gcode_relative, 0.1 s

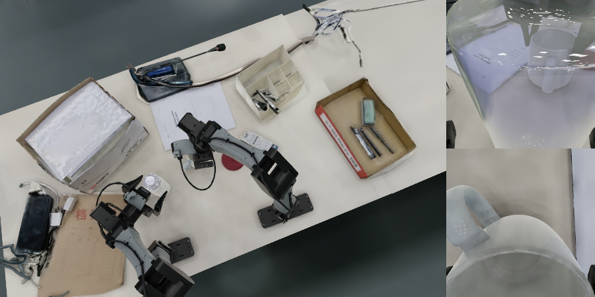R 302 3 81, 3 27 -96, 99 -12 0, 98. L 231 184 134, 59 -74 -31, -79 -61 -2, 98. Camera 3 11 1331, 22 -8 -97, -34 -94 0

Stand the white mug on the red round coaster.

T1 G91 G1 X0.4 Y0.0 Z0.3 A-0.1 B-0.2 C0.0 S98.2
T2 G91 G1 X0.4 Y-1.2 Z-10.0 A-0.7 B0.2 C-0.2 S98.2
